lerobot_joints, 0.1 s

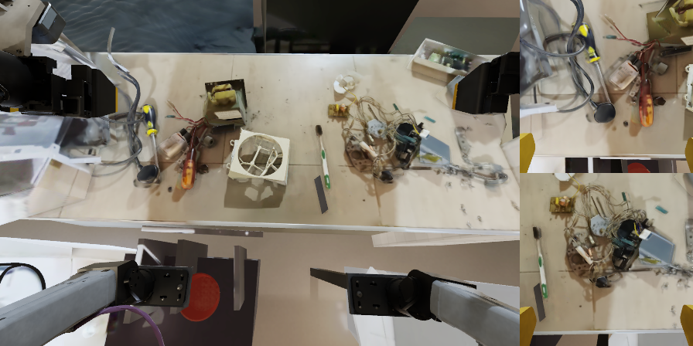R joints -9 77 94 -80 -4 -7, 286 -315 287, 45 1 -89, -2 -100 -2, 93. L joints 6 76 92 -80 3 7, 278 299 285, 44 -1 -90, -3 -100 -1, 93. Camera 67 11 548, 36 3 -93, 3 -100 -2
{"right_j1.pos": -9.1, "right_j2.pos": 77.4, "right_j3.pos": 93.6, "right_j4.pos": -79.6, "right_j5.pos": -4.4, "right_j6.pos": -7.0, "right_grip.pos": 100, "left_j1.pos": 5.7, "left_j2.pos": 76.2, "left_j3.pos": 92.3, "left_j4.pos": -80.3, "left_j5.pos": 3.2, "left_j6.pos": 7.0, "left_grip.pos": 100}

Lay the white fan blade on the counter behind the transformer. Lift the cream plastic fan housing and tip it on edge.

{"right_j1.pos": -2.4, "right_j2.pos": 81.6, "right_j3.pos": 85.6, "right_j4.pos": -63.2, "right_j5.pos": 1.0, "right_j6.pos": 3.8, "right_grip.pos": 98, "left_j1.pos": -8.5, "left_j2.pos": 74.5, "left_j3.pos": 83.5, "left_j4.pos": -72.6, "left_j5.pos": -5.6, "left_j6.pos": -3.9, "left_grip.pos": 56}
